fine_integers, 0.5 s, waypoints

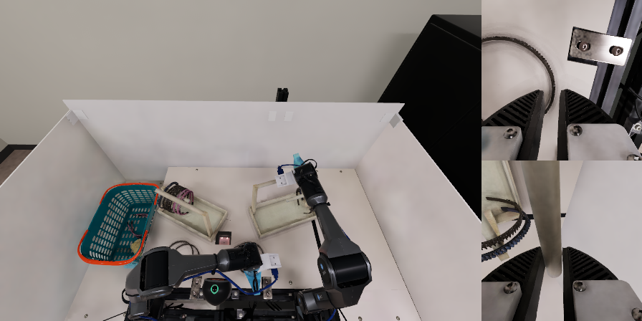R 429 -295 241, 57 -25 -78, 82 28 50, 17. L 96 -90 47, 1 -9 -100, -99 -15 1, 15. Camera -61 -38 923, 64 0 -77, 1 -100 1
42894,-29521,24062,15612,19350,2276,1716,9581,-9024,4704,23348,-19998,985,1477

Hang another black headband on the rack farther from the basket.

42866,-29513,24065,15604,19382,2254,0,9526,-8833,1381,23124,-19992,643,1602
